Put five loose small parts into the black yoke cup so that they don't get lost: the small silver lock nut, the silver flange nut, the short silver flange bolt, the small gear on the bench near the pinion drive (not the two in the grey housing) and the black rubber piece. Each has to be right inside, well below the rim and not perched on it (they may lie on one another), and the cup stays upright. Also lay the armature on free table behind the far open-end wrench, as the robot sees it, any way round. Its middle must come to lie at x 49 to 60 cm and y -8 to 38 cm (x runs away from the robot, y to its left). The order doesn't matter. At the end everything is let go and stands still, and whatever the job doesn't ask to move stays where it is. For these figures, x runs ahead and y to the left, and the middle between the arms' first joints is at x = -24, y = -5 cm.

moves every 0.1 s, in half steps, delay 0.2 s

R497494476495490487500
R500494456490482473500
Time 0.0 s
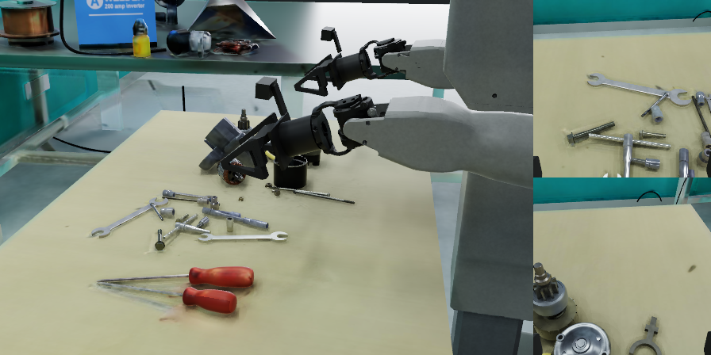C523 R519593620411534529531499595089e668584568 L484593500411535529530498595089e638584460

R495478445486478471500
R493472451487480474500
R494476449488478472500
R501484450489478468500e488474759
R497484473493488483500
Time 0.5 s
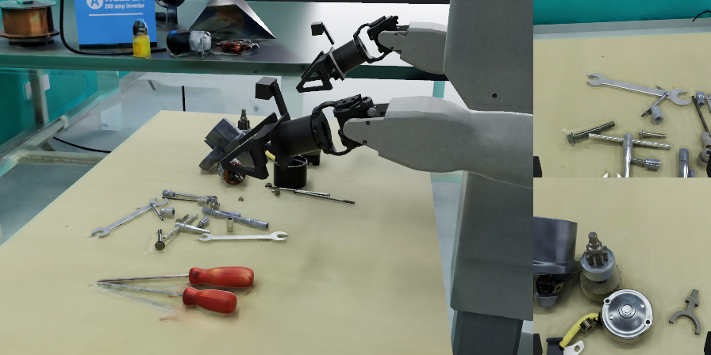C523 R518591606419558509514504599089e665586578 L484593500411535529530498595089e638584460

R503490468494484474500e481438815
R508494447489474460500e444412852
R510498451491476461500e441410823
R510494444488472455500e409394830
R518496444490470449500e390382822
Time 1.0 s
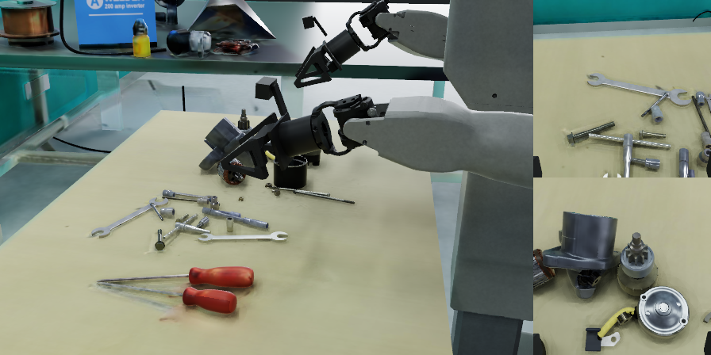C523 R515587600421561499507510599089e661584601 L484593500411535529530498595089e638584460

R520498443490468444500e378376801
R526502457494474449500e388376769
R529502466497474449500e390382736
R528504474497476452500e394388702
R527504482500480456500e404398670
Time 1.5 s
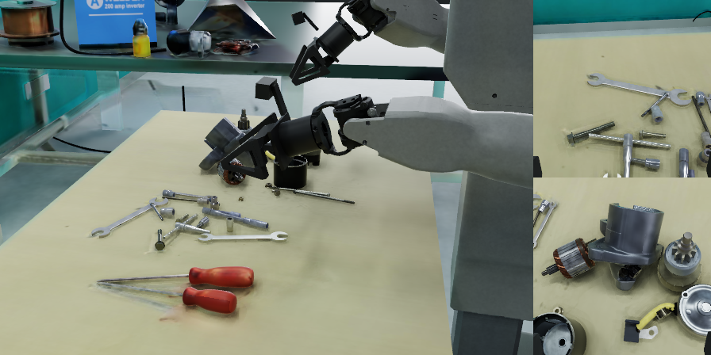C523 R513585591430570486497517599089e650577628 L484593500411535529530498595089e638584460

R521498491501484464500e415408638
R514496498501486471500e427422607
R506492499501490478500e439438579
R498488499500492486500e449452555
R492488501501496496500
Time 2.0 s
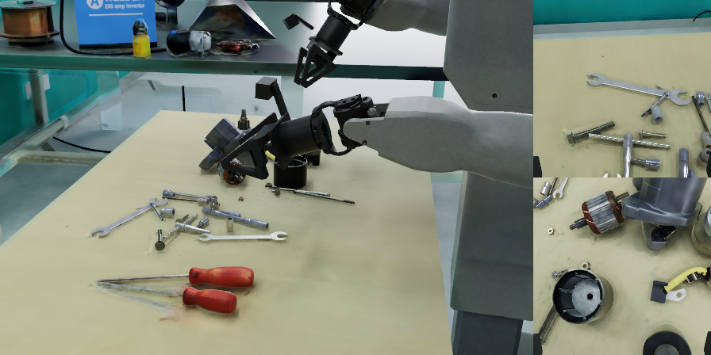C523 R517586586449583477490521597089e638565650 L484593500411535529530498595089e638584460

R492490504
hold
R503502495
R502502497
R502502497
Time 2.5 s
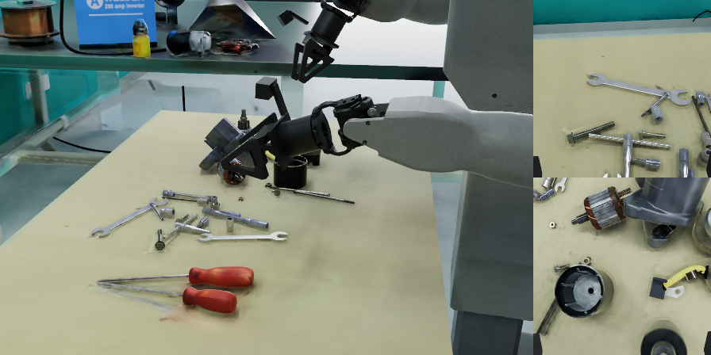C523 R516584586451584477489521597089e632560656 L484593500411535529530498595089e638584460

hold
hold
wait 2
R487514491496514499474
R471526482490528497474
R463534469485534497486e455504498
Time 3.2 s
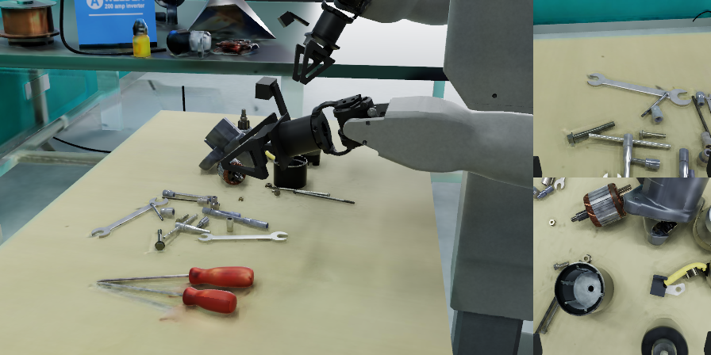C523 R515584587450584479493520598077e631560655 L484593500411535529530498595089e638584460

R465534463483532496500e425452547
R458528480488536496500e398408582
R437520502490546500500e378392585
R436534494488554496500e364392575
R437548485485560494500e352396560
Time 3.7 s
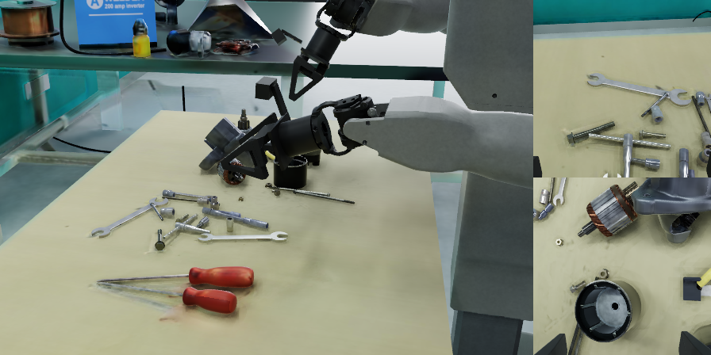C523 R510591579448583480512531594061e623560655 L484593500411535529530498595089e638584460

R429556486483568493500e342398547
R420564488481576492500e335408533
R409570487481582492500e331424513
R401578484481586492500e334444493
R400582486480588491500e344464475
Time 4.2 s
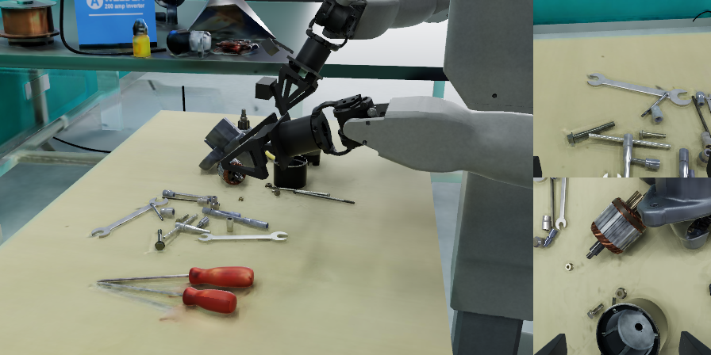C523 R504598574448583483533538586061e606552659 L484593500411535529530498595089e638584460

R403580481481584492500e358484461
R419562487486570495500e385490462
R431544490490556497500e414502462
R449520489491536499500e451512465
R466506489493520500500
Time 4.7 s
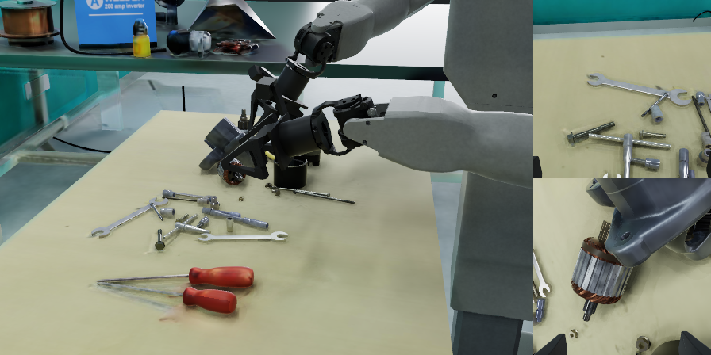C523 R491611571447585498569544557061e591550656 L484593500411535529530498595089e638584460

R488512489496512499500
R495516494496510499500
R495516497494512498500
R495516497495514497500
R489510495496514499500
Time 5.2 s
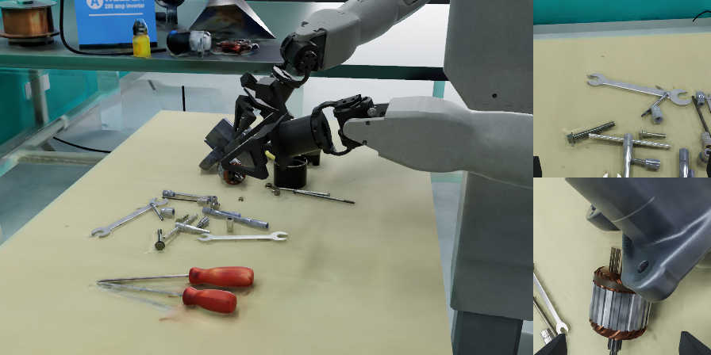C523 R488614571448586501575545548061e586553651 L484593500411535529530498595089e638584460

R489510492496512499500
R495508494496508499500
R499504494
hold
hold
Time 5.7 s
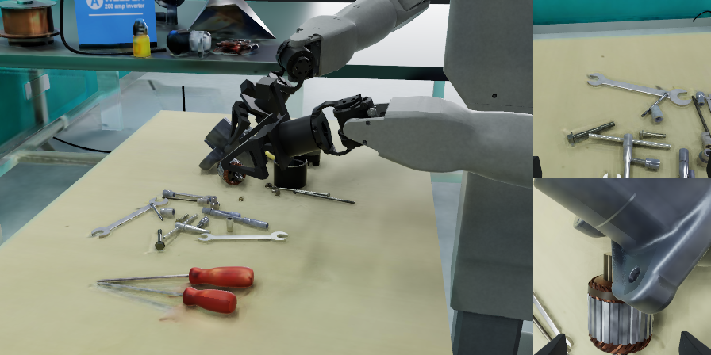C523 R486616570449586503579546540061e585555648 L484593500411535529530498595089e638584460

hold
R482524497
R467550494
R472550495
R483540493e502528470
R483534493e506530470
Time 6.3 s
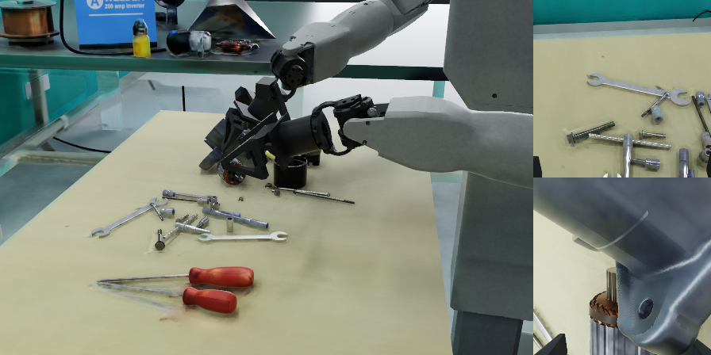C523 R481622571449586504580546538061e584558646 L484593500411535529530498595089e638584460

R489532495
R496524495
R498510496500498500478
R498502496500498500478
R498500499500500500488
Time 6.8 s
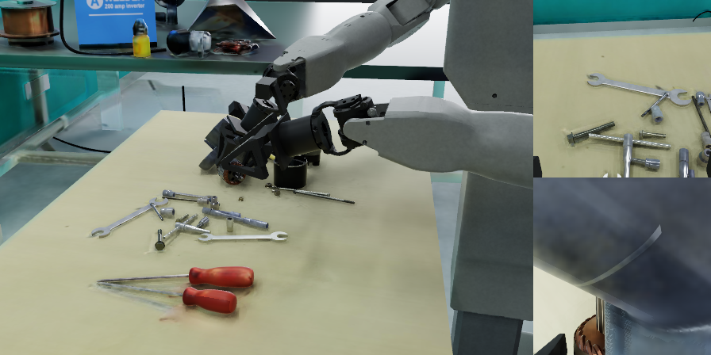C523 R479628570449586503580546538052e584562641 L484593500411535529530498595089e638584460

R498500499500500500489
R500500497500500500489
R503490485500494500490
R507480473500488500490
R519468449500474500490e500500500
R520450433499462502490e497494505
R481438450497460505490
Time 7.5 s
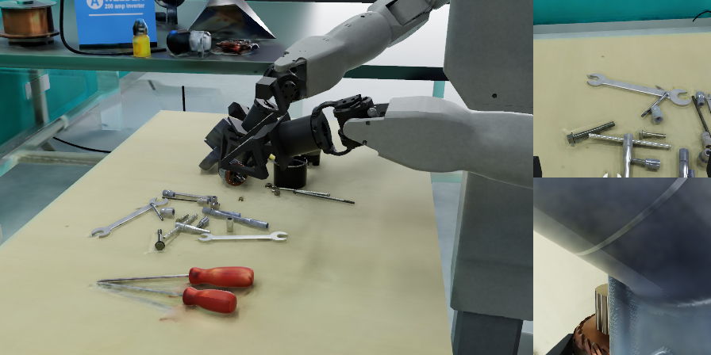C523 R482627566452588500578543546052e583561641 L484593500411535529530498595089e638584460

R435422478497460508490
R400410500499464512490
R391404501499466512490
R428428491497478510490e464482492
R466458486497492508490e487500491
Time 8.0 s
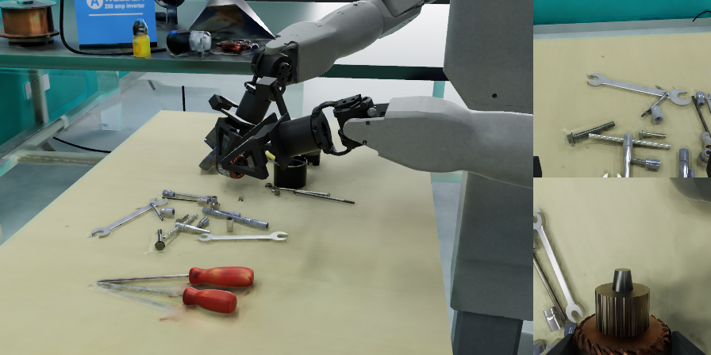C523 R472615560456588482557542571052e578557642 L484593500411535529530498595089e638584460

R493482485
R506498487
R501492491
R487478494497500505490
R481472499497500508490
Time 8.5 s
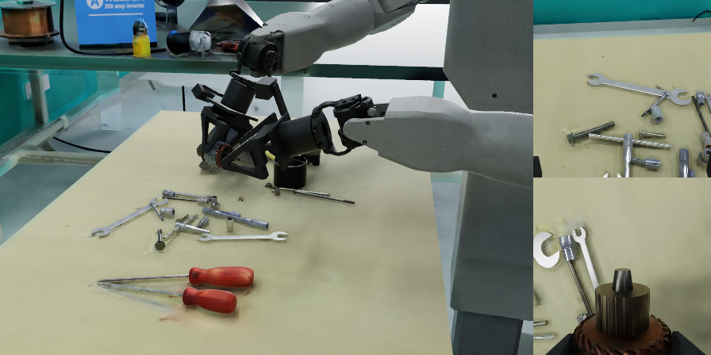C523 R472615558457588481555542572052e575555641 L484593500411535529530498595089e638584460

R488482499
hold
R504506501
R504508501
R503506502
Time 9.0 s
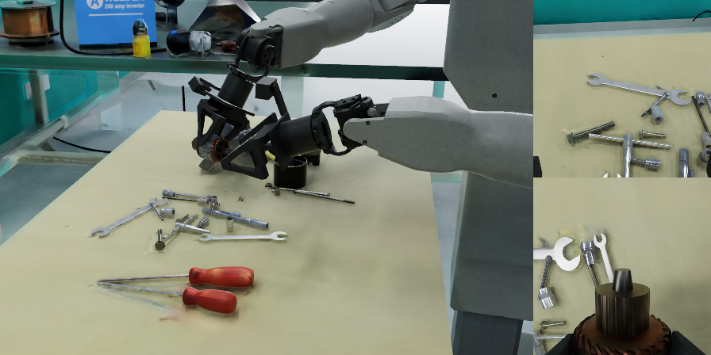C523 R469611558454586479553545571052e574555641 L484593500411535529530498595089e638584460

hold
hold
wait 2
R469498505508490496490
R440498512516480494490
R432492513518482496490
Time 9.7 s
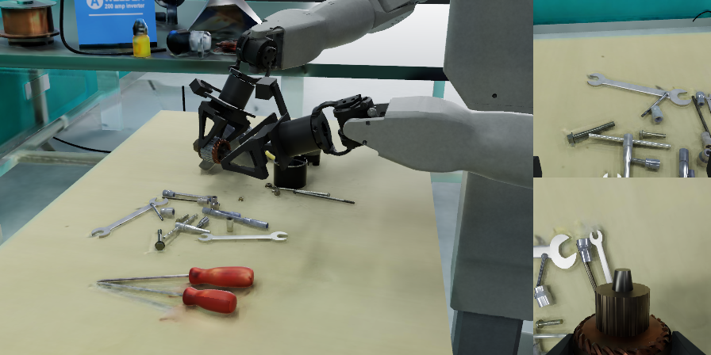C523 R469613558456588479553543573052e572554640 L484593500411535529530498595089e638584460

R425478508516482499490
R426482504518476496490e438480456
R439492503516480494490e450486457
R438494505516482494490
R434496507519476494490
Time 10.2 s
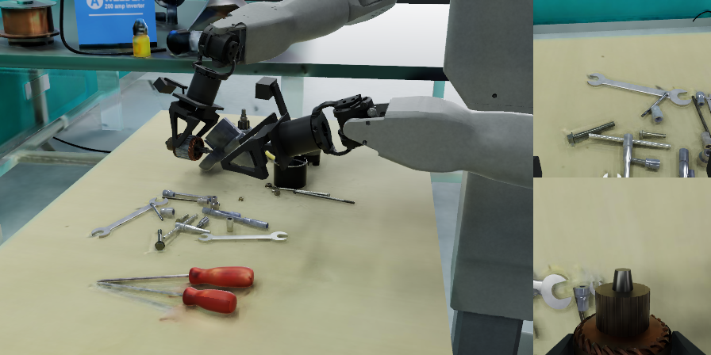C523 R452612563464592486540529587052e559548633 L484593500411535529530498595089e638584460

R437492507518480496490
R431484508517482497490
R427486507518476496490
R435490508518480496490
R435498508521478495490
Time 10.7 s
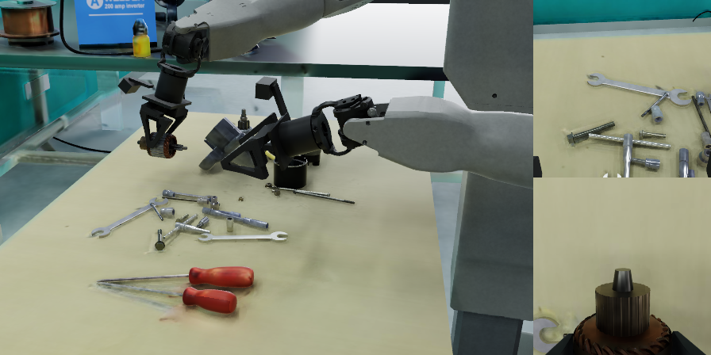C523 R438613567472596493523514596052e547542621 L484593500411535529530498595089e638584460

R432510506523472492490
R445534508519482494490
R457550502511492498490e464482416
R473560500507496497490e476494417
R487548505508500499490
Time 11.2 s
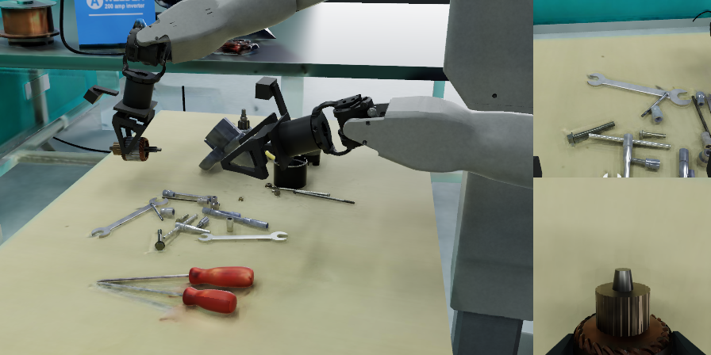C523 R424619569475597500508502600052e536536605 L484593500411535529530498595089e638584460

R492534501
R497522500
R499516504
R500510507
R498510506
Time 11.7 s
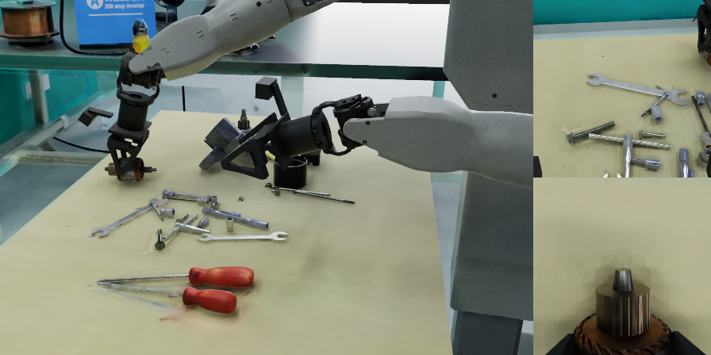C523 R423628568476597501507500600052e533536594 L484593500411535529530498595089e638584460

R501510508503500500529
R503508507503500500529
R506508509504500498521
R507510510
R509512511
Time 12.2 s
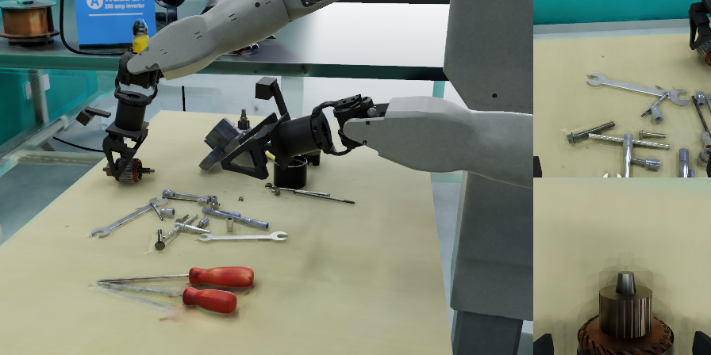C523 R421627568475597500507502600079e533536592 L484593500411535529530498595089e638584460

R507510507
R505506503
R508482503
R512460501
R516434494
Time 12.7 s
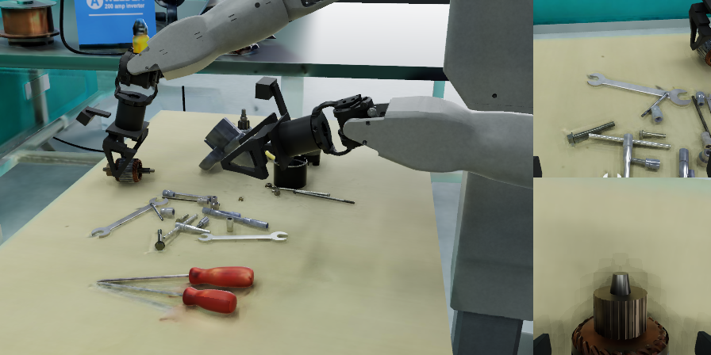C523 R422627569475597504507498600079e533536595 L484593500411535529530498595089e638584460

R517420514
R508446523
R502480518
R502502514
R506510502
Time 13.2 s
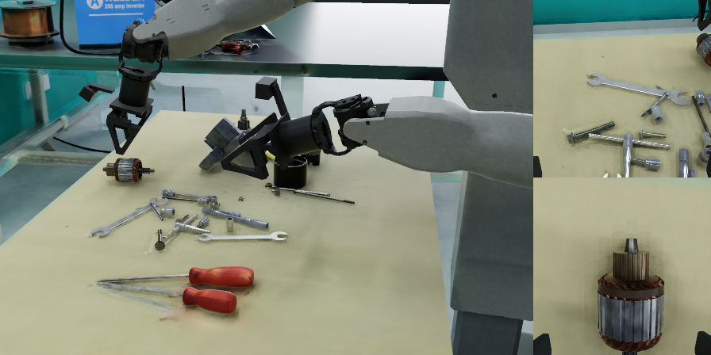C523 R424613569475597502508500600079e535533606 L484593500411535529530498595089e638584460

R504508498
R503504500
hold
hold
R518486498503486507460
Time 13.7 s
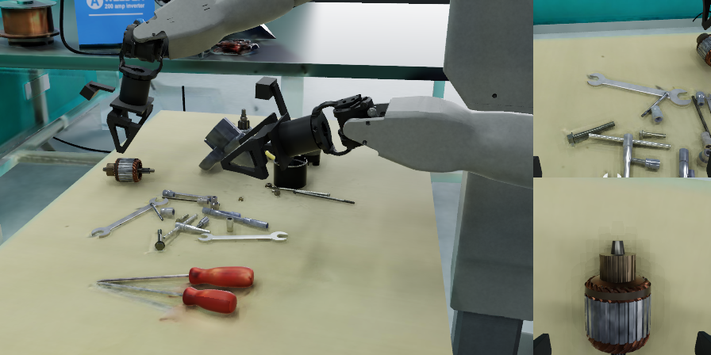C523 R425614569475597502508500600079e536533609 L484593500411535529530498595089e638584460

R536470498504474512460
R559474500501470513460
R564488523502476511478e541480605
R559494527502482511494e537480590
R559494517500478510500
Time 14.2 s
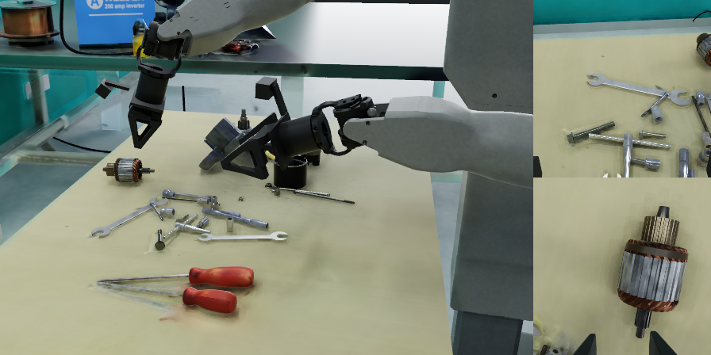C523 R438612565468595498485498599023e542532623 L484593500411535529530498595089e638584460

R564490506499474512500
R558490504499478509500
R562496502498478506500
R565498509500476507500e547504555
R559494510498478506500e546506550
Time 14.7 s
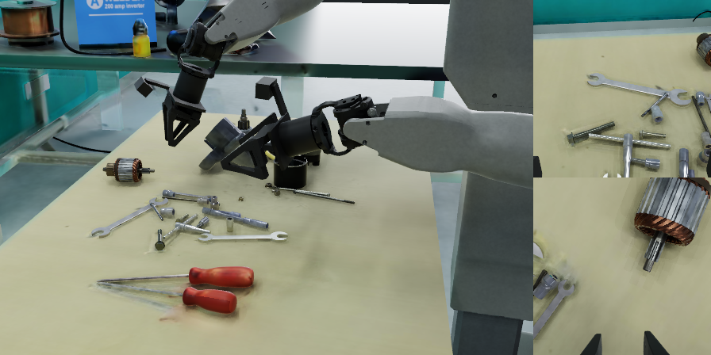C523 R453611564462592490464496593023e551530639 L484593500411535529530498595089e638584460

R563498508498478503500
R574504506500476500500
R573502505500476500500
R566496507500480500500e541500539
R562492509502480501500e543504536
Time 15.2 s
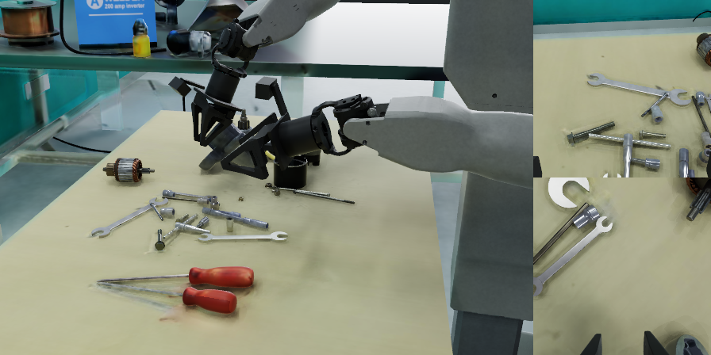C523 R469612563464591481446497584023e559529649 L484593500411535529530498595089e638584460

R569496510501480498500
R553504508501488496500
R552502513502484497500
R557496516504476498500e534492529
R556490515504478498500e534492529
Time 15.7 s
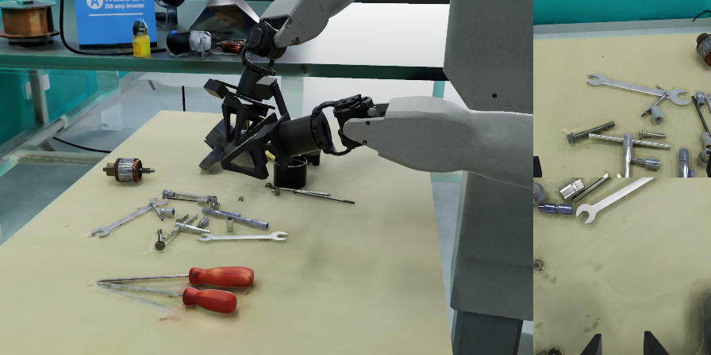C523 R483612564468592476433496574023e567527656 L484593500411535529530498595089e638584460

R552496530506478495500
R560502533510470490500
R549496545513466489500e513466524
R520482548515468493500e509470519
R508486562516470494500
